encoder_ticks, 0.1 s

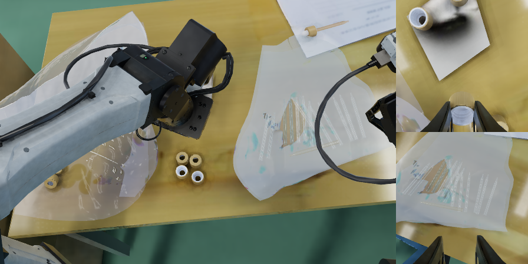R joints -3 61 62 -66 -15 -29, 238 -218 194, 41 25 -88, 49 -87 -1, 28. L joints -37 93 63 -45 -9 -15, 285 69 77, 30 -3 -95, -35 -93 -8, 20. Camera 0 1 700, 38 6 -92, 3 -100 -5
2016,2744,2750,1298,1873,1718,28,1631,3102,2761,1536,1946,1883,20

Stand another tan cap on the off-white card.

2016,2744,2750,1298,1873,1718,28,1684,3248,2948,1392,2002,1943,13
